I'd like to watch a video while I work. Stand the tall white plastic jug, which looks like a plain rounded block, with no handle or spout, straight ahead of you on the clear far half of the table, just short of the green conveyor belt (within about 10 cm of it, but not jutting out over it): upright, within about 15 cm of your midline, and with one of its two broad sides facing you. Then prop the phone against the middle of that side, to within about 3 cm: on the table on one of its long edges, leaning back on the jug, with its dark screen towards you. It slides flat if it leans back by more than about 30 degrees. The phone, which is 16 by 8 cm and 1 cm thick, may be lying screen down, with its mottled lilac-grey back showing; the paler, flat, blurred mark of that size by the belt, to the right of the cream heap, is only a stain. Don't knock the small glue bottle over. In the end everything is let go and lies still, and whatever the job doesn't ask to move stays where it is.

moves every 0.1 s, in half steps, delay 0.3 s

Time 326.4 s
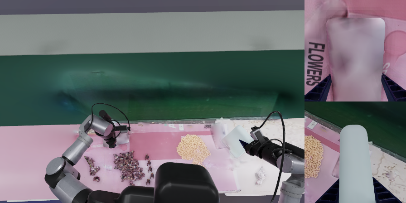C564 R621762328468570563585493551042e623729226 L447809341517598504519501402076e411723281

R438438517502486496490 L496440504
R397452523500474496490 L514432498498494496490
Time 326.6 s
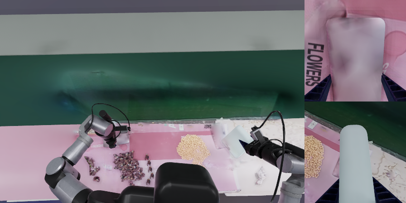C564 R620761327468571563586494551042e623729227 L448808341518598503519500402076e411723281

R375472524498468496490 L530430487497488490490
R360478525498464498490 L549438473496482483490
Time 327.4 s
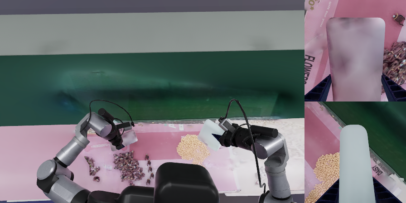C564 R578750334451574545562493578042e625725248 L463787331534594500537487408076e406718279

R364494525502466502490 L565450461486480480490
R365502523502466504490 L567452461484480480490
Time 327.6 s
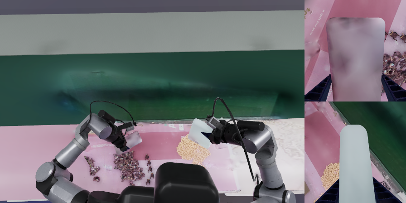C564 R564749337446574539552493585042e622724258 L470782327541591499544479412076e405718277

R367508523504466504490 L571452460484480478490
R369518524503468506490 L575450456482480478490
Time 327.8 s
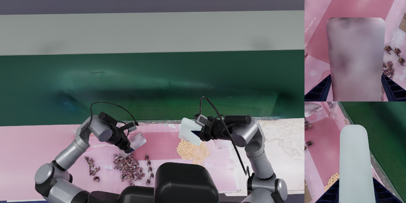C564 R551749339441574532541493591042e616725267 L477777322547588498549472418076e405718276

R369522524503470506490 L575450458482480478490
R403534517502482504490 L573452462482484478490
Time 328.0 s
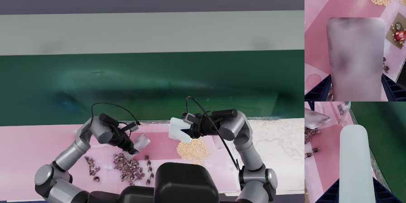C564 R537750341437573525529493595042e609725275 L483772319553585497554463424076e405719275

R438542513502492502490 L569454461482484480490
R473538509 L558460470486488484490
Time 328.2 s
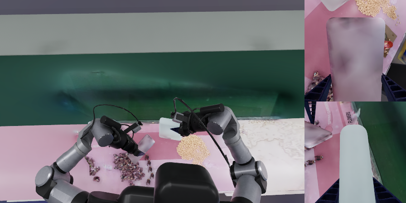C564 R524753343433572518518493598042e601726281 L490767314559580496556454431076e405721274

R486522502 L547466475489492487490e516524500
R498510504 L532478485493494491490e514520500
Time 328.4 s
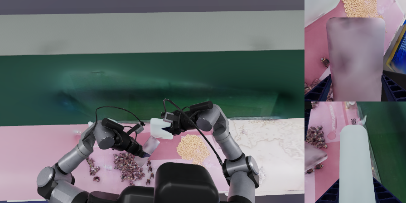C564 R515757345431571515513492599042e595727284 L497763311565576495557446438076e406722274

R498504502 L521484488495496493490
L511492495
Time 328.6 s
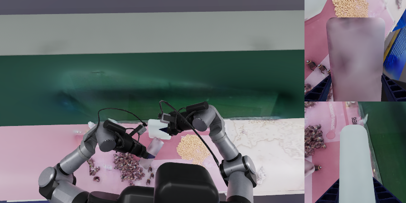C564 R513761345431571514512492599042e593728284 L502760308569572494557440444076e407724274

L506494499
L504496498
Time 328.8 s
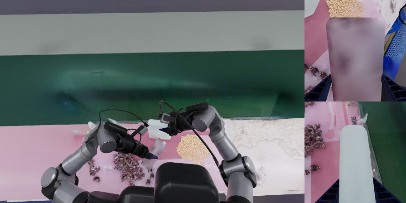C564 R513762345431571514512492599042e593729284 L505758306571570493557438446076e408726274

L504496498
L504496498
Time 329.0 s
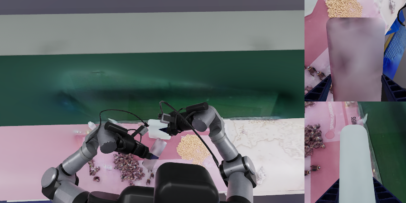C564 R513762345431571514512492599042e593729284 L505757306571570493557437447076e408726274

L504496500
L504498498
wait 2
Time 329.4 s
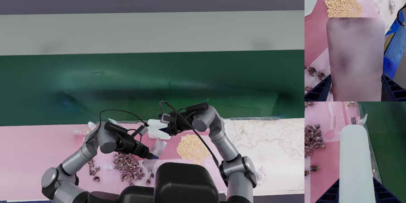C564 R513762345431571514512492599042e593729284 L506757306572569493557437447076e409726274

hold
hold
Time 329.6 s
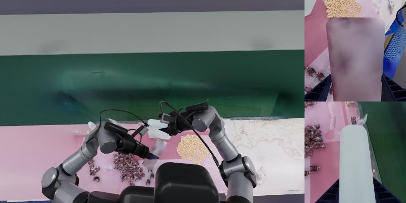C564 R513762345431571514512492599042e593729284 L506757306572569493556436447076e409726274

R498500500500500500531
R498500500500500500531
R502500500500500500524
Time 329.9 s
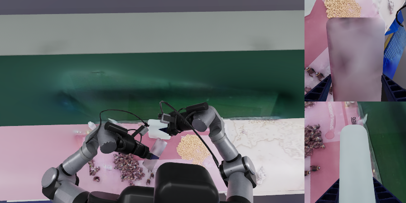C564 R513762345431571514512492599042e593729284 L506757306572569493556436447076e409726274

R502500500500500500506
hold
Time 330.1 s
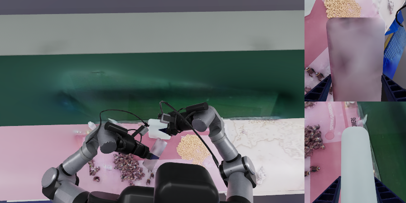C564 R512762345431571514512492599057e593729284 L506757306572569493556436447076e409726274

hold
hold
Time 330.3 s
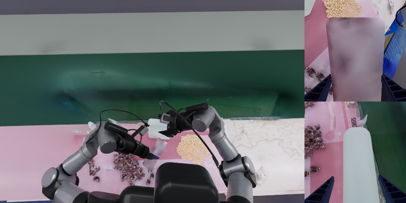C564 R512762345431570514512492599072e593729284 L506757306572569493556436447076e409726274

R514486498
R527472495
R549448491498502500500
R566432487
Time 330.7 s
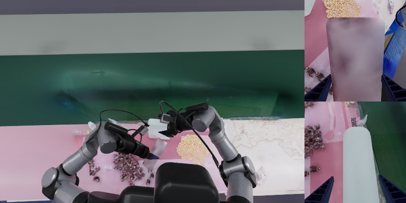C564 R513761345431571514512492599072e593729284 L506757306572569493556436447076e409726274

R555440490477524506483
R536458488453544511483
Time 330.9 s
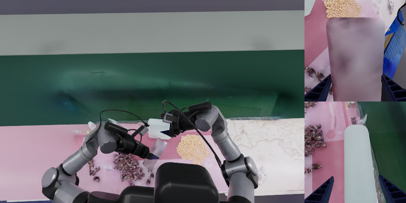C564 R516758344431571514512493599072e596728283 L506757306572569493556436447076e409726274

R515472473444550514490
R508480465442554514500
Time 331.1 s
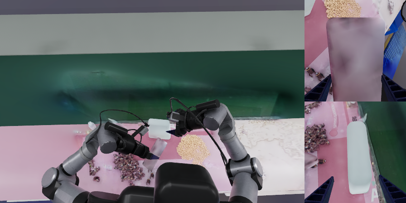C564 R523751343431571514517497599069e599725283 L506757306572569493556436447076e409726274

R498488445440552513500e526500481
R493488437440550511500e531500477
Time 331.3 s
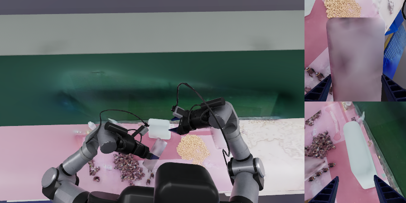C564 R526748341430570512533517593056e601724283 L506757306572569493556436447076e409726274

R493494435441548509500
R487494432439550509500
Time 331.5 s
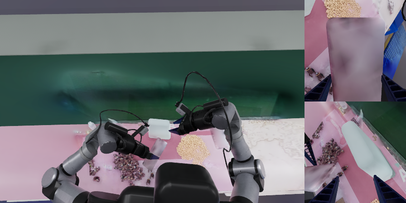C564 R526746336428569511549539578056e602725282 L506757306572569493556436447076e409726274

R490496443439550509500
R491496451441548509500
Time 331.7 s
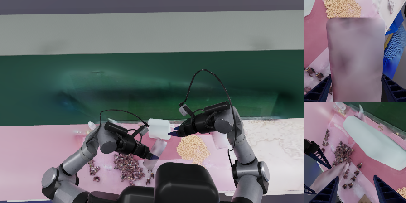C564 R526745330427568509560557556056e605725279 L506757306572569493556436447076e409726274

R485508474445544508481e512504483
R477516491449540506481e505504492
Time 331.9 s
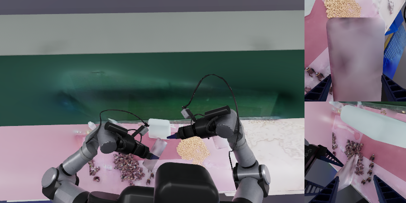C564 R524744323427568507566569529056e606727276 L506757306572569493556436447076e409726274

R466532498470522503489
R456540501492506501500
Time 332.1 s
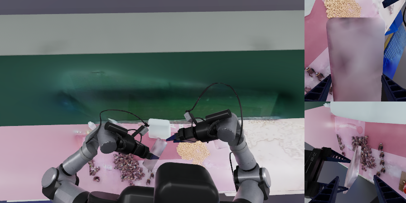C564 R523744319425566506567575501052e607729274 L506757306572569493556436447076e409726274

R458536499
R466530498
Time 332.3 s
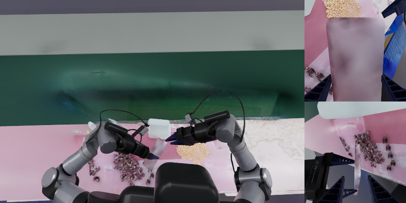C564 R521746319425566505564574481038e607729274 L506757306572569493556436447076e409726274

R478520500
R486512498
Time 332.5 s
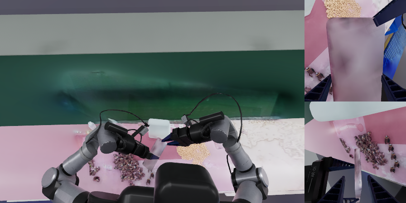C564 R516750319425566505564574479038e605731274 L506757306572569493556436447076e409726274

R494506501
R496502502
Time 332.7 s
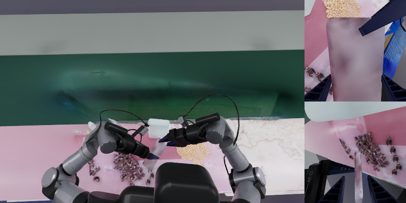C564 R513753319425566505564574479038e603732274 L506757306572569493556436447076e409726274

hold
hold
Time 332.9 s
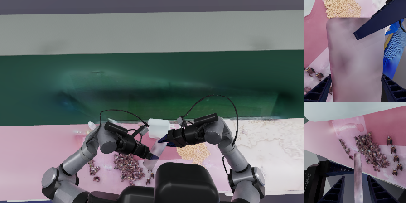C564 R512753319425566504564574479038e602733274 L506757306572569493556436447076e409726274

hold
R498500500500500500463
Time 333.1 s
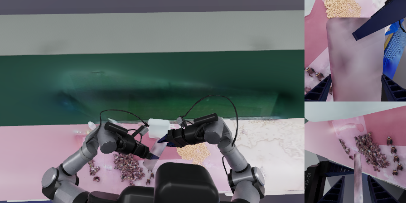C564 R512754319425566504564574479038e602733274 L506757306572569493556436447076e409726274

R500500500500500500463
R500500500500500500477
R498498500500500500491
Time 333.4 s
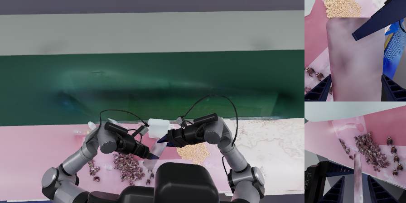C564 R512754319425566504564574479031e602733274 L506757306572569493556436447076e409726274

R498498500500500500491
R498498500500500502491
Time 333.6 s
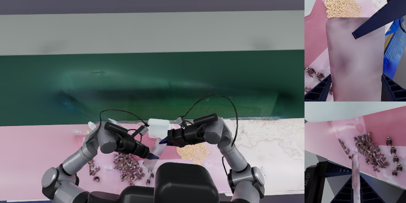C564 R512754319425566504564574479010e602733274 L506757306572569493556436447076e409726274

hold
hold
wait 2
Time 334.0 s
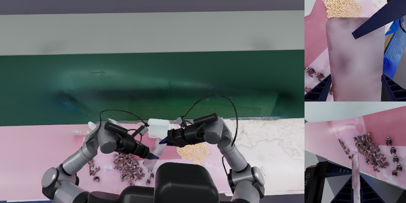C564 R512754319425566504564574479010e602733274 L506757306572569493556436447076e409726274

L500498500500500500529
L500498500500500500528
L500500502500500500522
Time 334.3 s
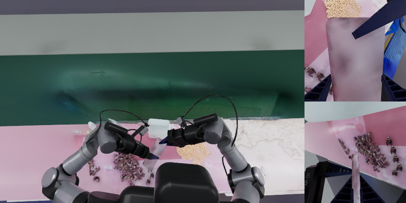C564 R512754319425566504564574479010e602733274 L506757306572569493556436447076e409726274

R504504500 L498500502502500500505
R504502500
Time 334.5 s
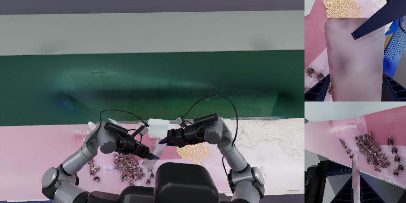C564 R512754319424565504563575478010e602733274 L506757306572569493556436447090e409726274

hold
hold
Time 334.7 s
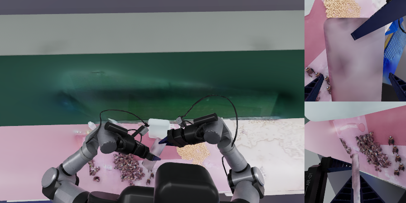C564 R512753319424565504563575479010e602733274 L506757306572569493556436447103e409726274

L490492503
L479484504
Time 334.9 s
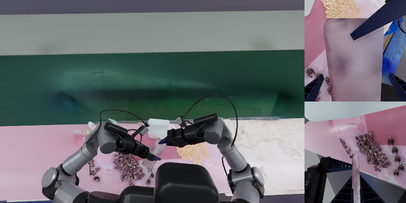C564 R512754319424565504563574479010e602733274 L506757306572569493556436447103e409726274

L455470505
L439460505
R504508502492504497491 L418460511
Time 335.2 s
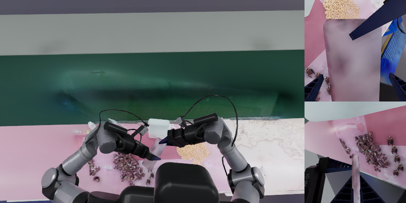C564 R512754319425566504563574479010e602733274 L506755306573568493555436447103e408726273

R506514503486510496491 L404464513
R509528505476518495491 L402468515
